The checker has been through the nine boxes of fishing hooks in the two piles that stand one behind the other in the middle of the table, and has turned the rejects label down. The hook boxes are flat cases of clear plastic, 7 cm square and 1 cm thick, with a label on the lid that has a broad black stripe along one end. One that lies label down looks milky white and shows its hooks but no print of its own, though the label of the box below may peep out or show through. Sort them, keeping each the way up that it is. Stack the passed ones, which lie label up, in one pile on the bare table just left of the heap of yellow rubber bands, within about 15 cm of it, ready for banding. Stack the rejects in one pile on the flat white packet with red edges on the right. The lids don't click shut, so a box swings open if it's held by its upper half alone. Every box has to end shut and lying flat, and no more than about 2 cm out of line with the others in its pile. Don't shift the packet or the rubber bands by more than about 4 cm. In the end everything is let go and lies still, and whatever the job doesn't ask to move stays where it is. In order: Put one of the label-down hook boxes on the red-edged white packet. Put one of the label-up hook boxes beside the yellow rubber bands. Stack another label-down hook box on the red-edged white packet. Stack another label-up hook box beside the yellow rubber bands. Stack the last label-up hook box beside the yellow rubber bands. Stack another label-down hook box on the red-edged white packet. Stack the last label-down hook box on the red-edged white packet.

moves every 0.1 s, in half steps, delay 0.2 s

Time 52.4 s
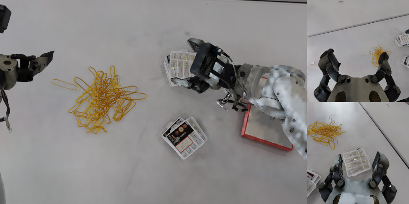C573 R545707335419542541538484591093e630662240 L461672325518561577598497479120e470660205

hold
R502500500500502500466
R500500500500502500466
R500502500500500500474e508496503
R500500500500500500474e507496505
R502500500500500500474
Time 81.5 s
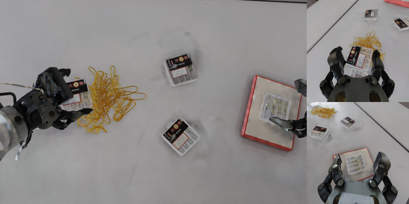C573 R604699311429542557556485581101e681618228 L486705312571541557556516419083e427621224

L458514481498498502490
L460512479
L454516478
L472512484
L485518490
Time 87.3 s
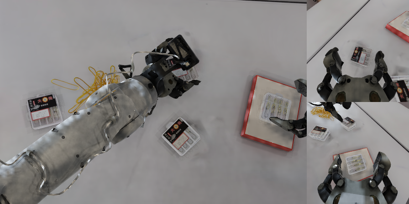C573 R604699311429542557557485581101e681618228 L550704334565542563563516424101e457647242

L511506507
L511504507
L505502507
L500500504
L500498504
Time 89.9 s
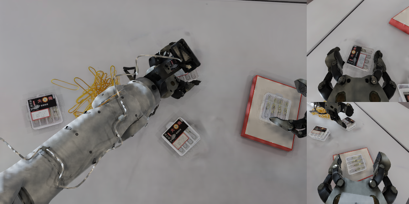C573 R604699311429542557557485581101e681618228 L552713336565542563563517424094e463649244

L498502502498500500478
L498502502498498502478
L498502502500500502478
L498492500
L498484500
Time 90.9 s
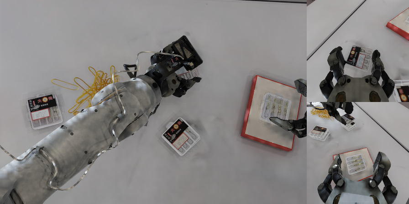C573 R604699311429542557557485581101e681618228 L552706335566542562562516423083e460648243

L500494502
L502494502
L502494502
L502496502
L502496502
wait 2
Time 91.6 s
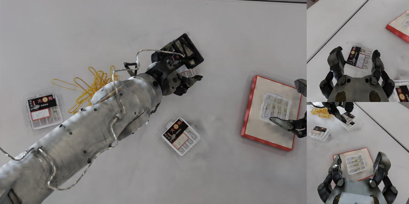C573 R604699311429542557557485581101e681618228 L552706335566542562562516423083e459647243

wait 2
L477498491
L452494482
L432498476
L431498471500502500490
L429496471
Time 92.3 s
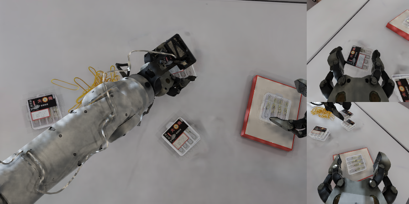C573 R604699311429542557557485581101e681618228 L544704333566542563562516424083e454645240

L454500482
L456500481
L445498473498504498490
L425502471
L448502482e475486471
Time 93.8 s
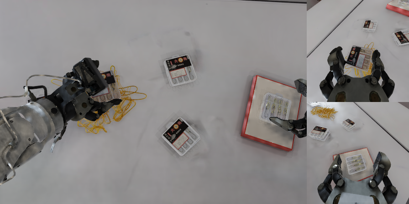C573 R604699311429542557557485581101e681618228 L502703317568542560560516421083e431627223

L421512474
L446510479
L448510480500502502490
L439508474e492490481
L421514472e491486479
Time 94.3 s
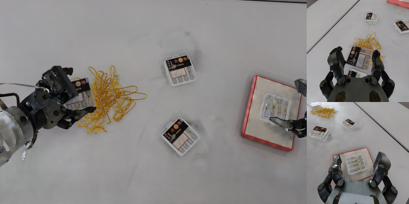C573 R604699311429542557557485581101e681618228 L490703312570540559558516420083e427622220

L448510480
L456510483
L458510481498502500490
L452514482
L471510488
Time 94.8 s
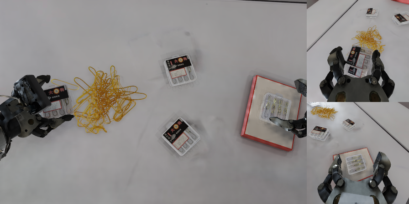C573 R604699311429542557557485581101e681618228 L475704308570541558557516420083e426621217

L485518492
L491524491
L491526493
L493516495
L496514498
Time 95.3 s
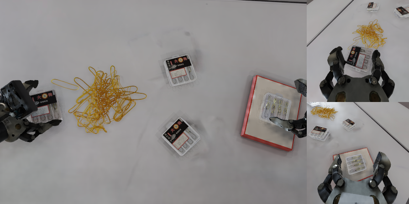C573 R604699311429542557557485581101e681618228 L472708306570542558557516420083e427621217

L498514498
L498516496
L498516498500500500520
L498514498500500500520
L498508498500500500516
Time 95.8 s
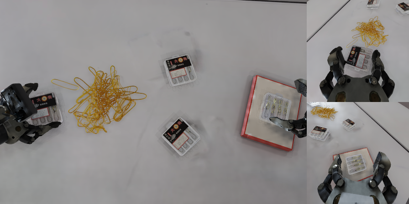C573 R604699311429542557557485581101e681618228 L472711306570542558557516420086e428624218

L496504498
L498502498
hold
hold
L498502498
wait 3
L498482500
L500464500
L527462509
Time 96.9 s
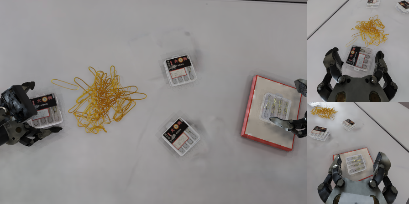C573 R604699311429542557557485581101e681618228 L472711306570542558557516420101e428624218

L554468519
L560474517
L560480523
L565490526
L577490528
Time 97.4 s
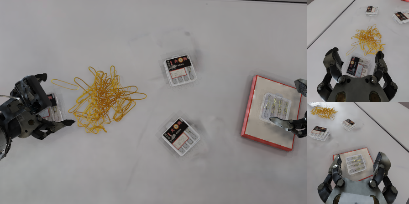C573 R604699311429542557557485581101e681618228 L481705309569543558557516420101e427622218

L554492519
L552492520500498498500
L559496525
L577492528
L554492521e519530506
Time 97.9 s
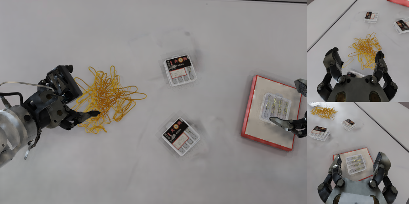C573 R604699311429542557557485581101e681618228 L496704315569543559558516420101e430627220

L552494518e522532505
L560500521
L575498525500498498500
L554496521
L554498517
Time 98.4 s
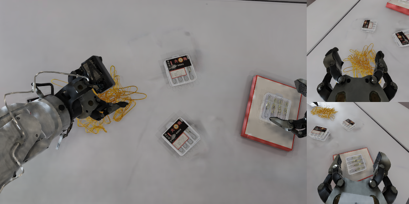C573 R604699311429542557557485581101e681618228 L511704321568542559559516421101e436635224

L560502521
L573500527
L548500520
L548502518
L556508523500498502500
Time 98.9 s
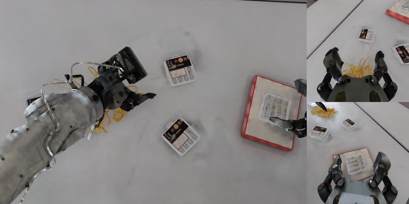C573 R604699311429542557557485581101e681618228 L526704326569541559559515421101e443642229

L556502519
L550502518
L550506522
L552504518e543524513
L542504517500498500500e539522511
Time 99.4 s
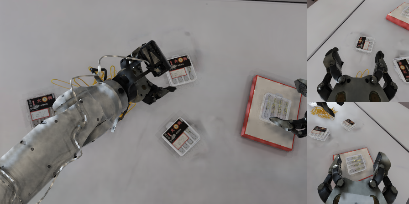C573 R604699311429542557557485581101e681618228 L539706331568542560559516421101e451646234

L533506514
L527506509
L523504509
L519504508
L515504508
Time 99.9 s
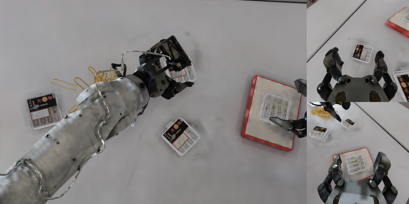C573 R604699311429542557557485581101e681618228 L547706334568542561560516422101e459650237

L513504506
L511506505
L512506503
L511508505
L511508505
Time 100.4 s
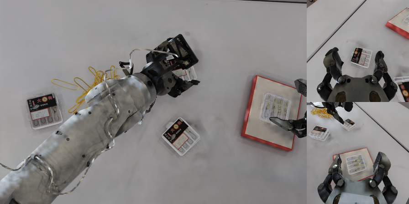C573 R604699311429542557557485581101e681618228 L550708335568542561560516422101e462651239

L506504503
hold
hold
hold
L502514500
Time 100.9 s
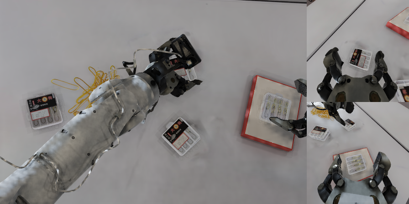C573 R604699311429542557557485581101e681618228 L552709336568542560560516422101e464652240

L502530502
L502532500500502500500
L500526500
L500518500
L500514500
L500508500500500500492
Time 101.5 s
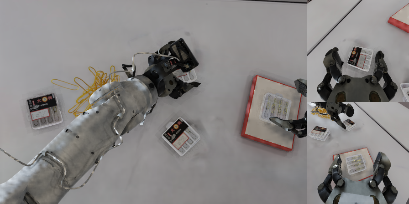C573 R604699311429542557557485581101e681618228 L552715336568542560560516421101e467652240

L500502500500500500492
L502500500500500500494
hold
hold
hold
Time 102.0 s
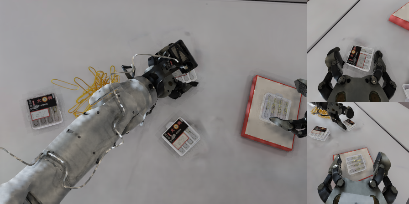C573 R604699311429542557557485581101e681618228 L552715336568542560560516421094e467652241

hold
L500500500500500500467
L500500500500500500467
L500500500500500500477
L500500500500500500477
L500500500500500500477
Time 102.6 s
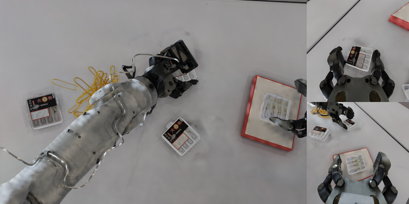C573 R604699311429542557557485581101e681618228 L552715336568542560560516421084e467652241

L500492500
L500482500
L500466500
L500454500
L500468500
L500488498
hold
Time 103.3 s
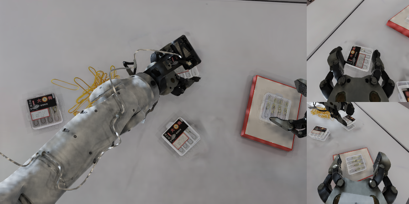C573 R604699311429542557557485581101e681618228 L552709336568542560559517421084e464651240

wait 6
L477494491
L454490484
L434492478
L433490474
L433490472
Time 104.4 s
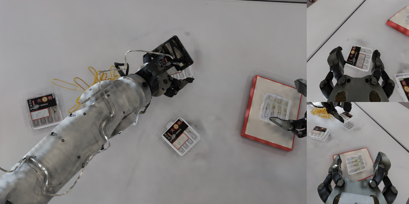C573 R604699311429542557557485581101e681618228 L544707333568542560560516421084e458649236

L458492483
L458492483500502500490
L446490477
L428494475
L454496480
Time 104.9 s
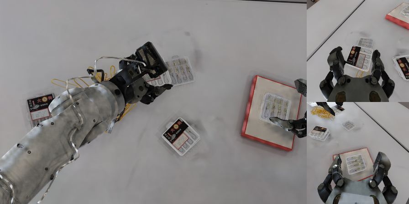C573 R604699311429542557557485581101e681618228 L530705328568542560559516421084e448645230

L454496480
L444492477
L428496475500502500490
L454496482e481486475
L452498482e483486474
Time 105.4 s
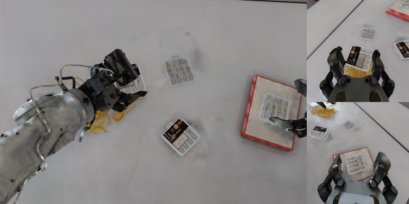C573 R604699311429542557557485581101e681618228 L515703322569541559559516421084e439638224

L442496477
L427500473
L452500480
L452500480
L442498477498502500490
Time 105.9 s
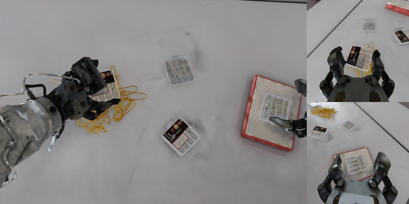C573 R604699311429542557557485581101e681618228 L502703317569541559558516421084e433632219

L428502475
L450504484
L450504482
L440502477
L425506475
